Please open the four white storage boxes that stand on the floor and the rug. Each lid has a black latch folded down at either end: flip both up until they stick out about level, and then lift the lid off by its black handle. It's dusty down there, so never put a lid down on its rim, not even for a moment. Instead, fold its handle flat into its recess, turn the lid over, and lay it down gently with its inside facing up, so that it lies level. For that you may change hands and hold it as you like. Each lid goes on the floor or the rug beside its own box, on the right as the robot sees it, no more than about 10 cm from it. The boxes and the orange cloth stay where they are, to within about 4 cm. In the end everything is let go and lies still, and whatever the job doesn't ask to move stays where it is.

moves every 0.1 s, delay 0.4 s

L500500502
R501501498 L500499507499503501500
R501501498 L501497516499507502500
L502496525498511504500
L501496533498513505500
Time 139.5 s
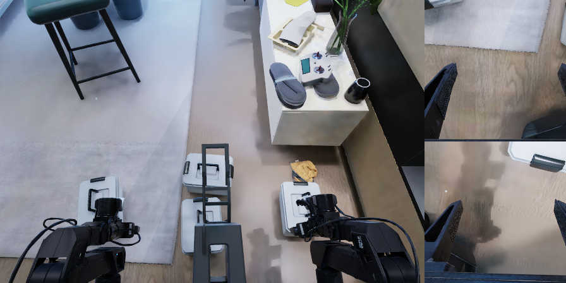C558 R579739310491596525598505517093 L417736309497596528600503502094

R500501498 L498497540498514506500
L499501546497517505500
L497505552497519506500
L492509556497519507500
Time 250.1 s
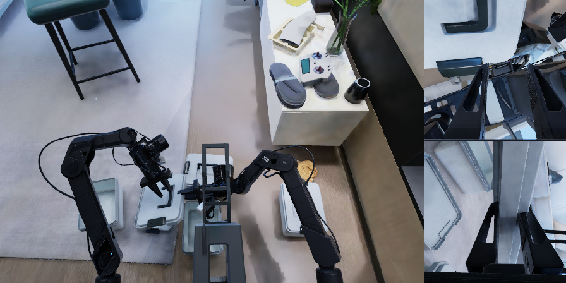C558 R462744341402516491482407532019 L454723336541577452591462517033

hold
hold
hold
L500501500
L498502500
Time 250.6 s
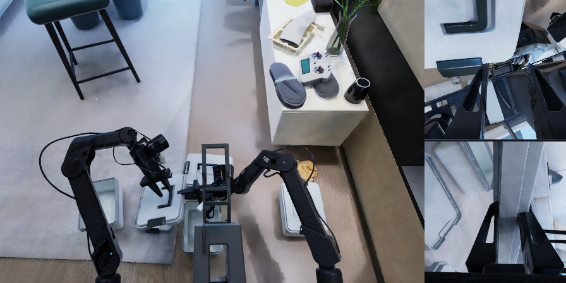C558 R462744341402516491482407532019 L454723336541578452591463517033

L496504499499502501500
L493507499498503503500
L491509500498503504500
L489510500498504504500
L487511500498504504500
L484512500497504505500
L482512500496503506500
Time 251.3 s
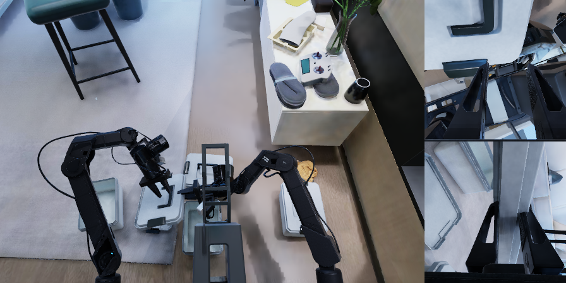C558 R462744341402516491482407532019 L452726336537578449593465514033

L481512500496503506500
L480511500496503505500
L479511500496502505500
L478510501496501505500
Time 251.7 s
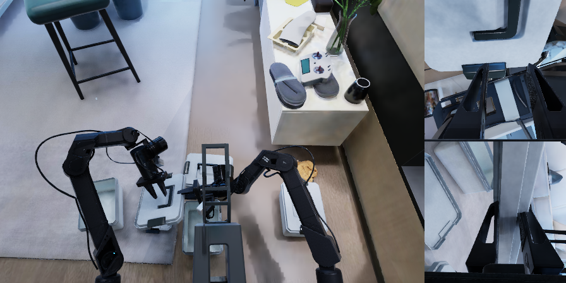C558 R462744341402516491482407532019 L447730335529577444595470508033

L478510502497500505500
L477509503497500505500
L476507503498499504500
L477506503499498504500
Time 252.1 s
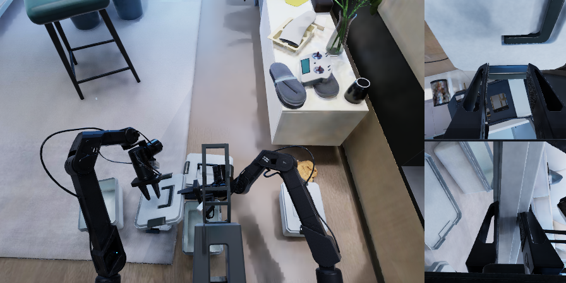C558 R462744341402516491482407532019 L439734335523575439597474505033

L476505503500497504500
L477505504500497504500
L476504505501497505500
L477503506502497504500
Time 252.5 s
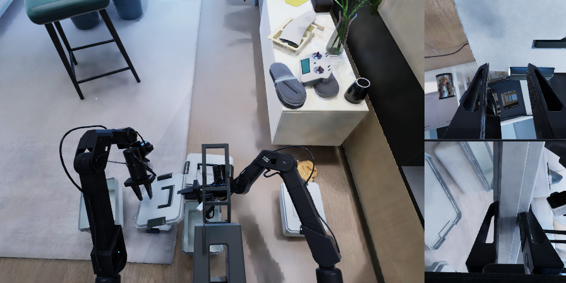C558 R462744341402516491482407532019 L430737336520575437597478505033

L478502506504497504500
L479501506504498504500
L480500505504498504500
L481499505505498504500
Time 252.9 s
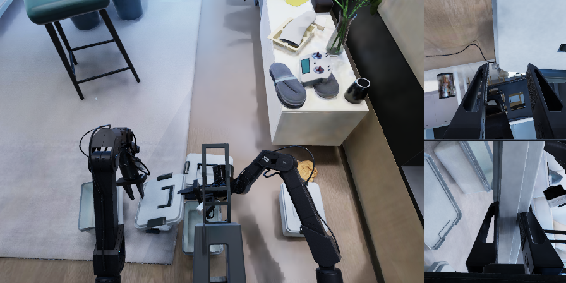C558 R462744341402516491482407532019 L422738337520576438598480507033

L482499505505499504500
L484498505504499504500
L487499505504499504500
L489499504503499503500
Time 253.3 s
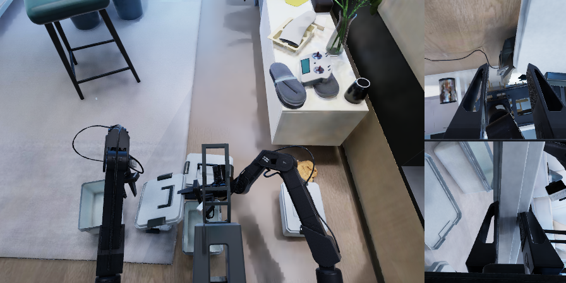C558 R462744341402516491482407532019 L415738339518580443598483507033

L492499503503500502500
L494499502
L498500501
hold
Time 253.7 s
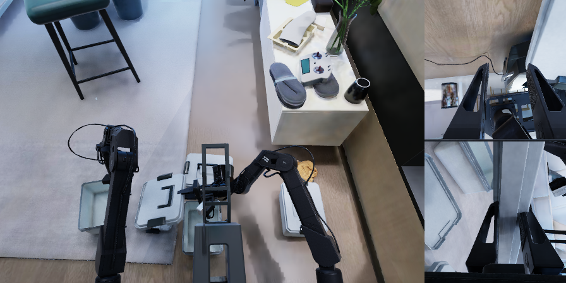C558 R462744341402516491482407532019 L410738341514584447599487506033

hold
hold
hold
R500499500478504499490
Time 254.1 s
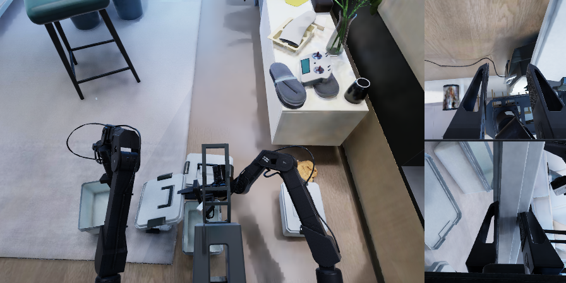C558 R462744341402516491482407532019 L408737341513584448599488506033

R500500500456507497490
R499500501450509497490
R500500501450509497490
R500500501450508497490
R500500501450508497490
R500501501450508496490
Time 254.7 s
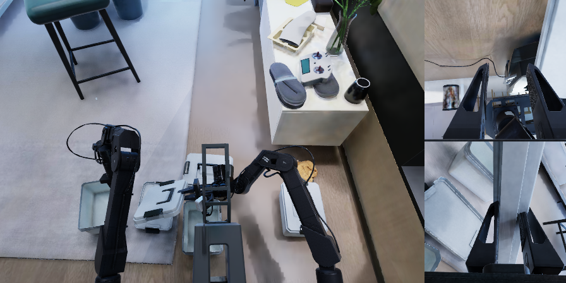C558 R462744341402516492483437576019 L408737341513584448599488507033

R500501500450508496490
R500501501450508496490
R500501501450509496490
R500501501450509496490
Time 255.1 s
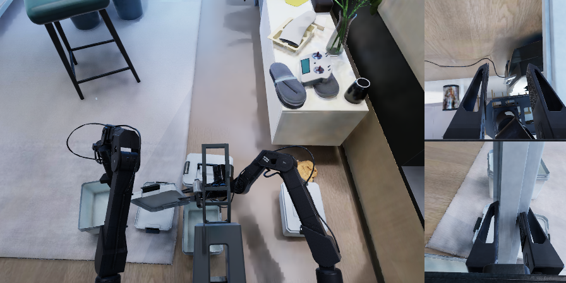C558 R462743341402515492493509599019 L408737341513585448599488506033

R500501501450508496490
R500500501450508496490
R500500500450508497490
R500500501450509497490
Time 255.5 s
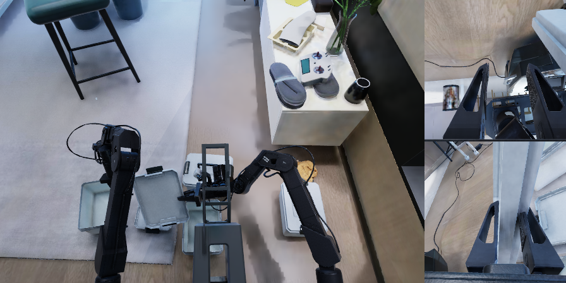C558 R462744341402516492507576565019 L408737341513585448599488506033

R500501500450508496490
R500501501472505498490
R500501501494501499490
hold
